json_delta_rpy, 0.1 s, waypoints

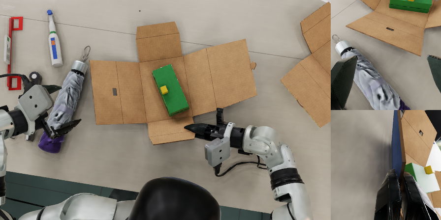R 237 21 40, -7 93 -37, 61 33 72, 3. L 186 288 125, 64 -50 -59, -62 -79 0, 82. Camera 77 26 922, 21 7 -98, 33 -95 0

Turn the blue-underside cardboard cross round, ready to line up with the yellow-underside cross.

{"right": {"position": {"x": 3.0, "y": -9.7, "z": -4.0}, "rotation": {"roll": 0.8, "pitch": 0.5, "yaw": 6.3}, "grip": 0.00}, "left": {"position": {"x": 0.2, "y": -0.3, "z": 0.2}, "rotation": {"roll": -0.1, "pitch": 0.0, "yaw": -0.3}}}
